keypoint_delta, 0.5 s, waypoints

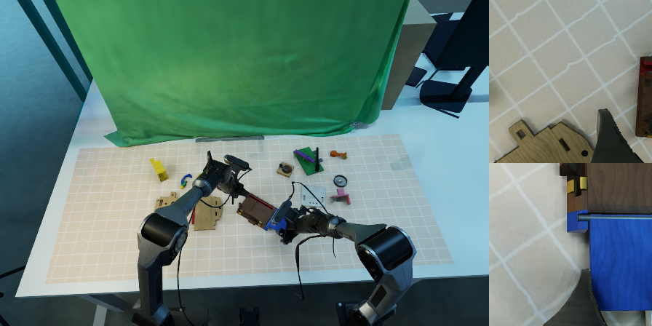R 120 1011 412, -38 87 32, 55 -6 83, 59. L -58 949 522, 15 96 24, 85 0 -52, 33. Camera 1027, -2 83 56, 100 2 0

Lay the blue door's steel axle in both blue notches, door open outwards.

R500500500489501485510500514 L500500500496500502503500498
